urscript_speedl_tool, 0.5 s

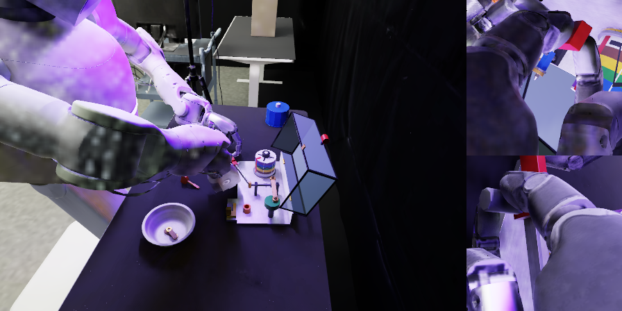R -14 606 698, -4 43 90, -5 -90 42, 10, tips -44 -82 191, -42 -103 195, -27 -77 97, -7 -80 92, 12 -87 82. L -10 597 735, 20 74 -64, 95 0 30, 6, tips -42 84 185, -41 103 190, -27 81 97, -7 82 90, 12 88 79. Camera 653, 0 63 78, 100 0 0

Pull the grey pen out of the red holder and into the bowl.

speedl(in_tool([0.024, -0.004, -0.009, 0.00, 0.00, 0.00]), a=5) # right
rq_move(255) # right
set_thumb([0.000, 0.000, 0.000]) # right
set_index([0.000, 0.000, 0.000]) # right
set_middle([0.000, 0.000, 0.000]) # right
set_ring([0.000, 0.000, 0.000]) # right
set_little([0.000, 0.000, 0.000]) # right
speedl(in_tool([0.000, 0.000, 0.000, 0.00, 0.00, 0.00]), a=5) # left
rq_move(255) # left
set_thumb([0.000, 0.000, 0.000]) # left
set_index([0.000, 0.000, 0.000]) # left
set_middle([0.000, 0.000, 0.000]) # left
set_ring([0.000, 0.000, 0.000]) # left
set_little([0.000, 0.000, 0.000]) # left
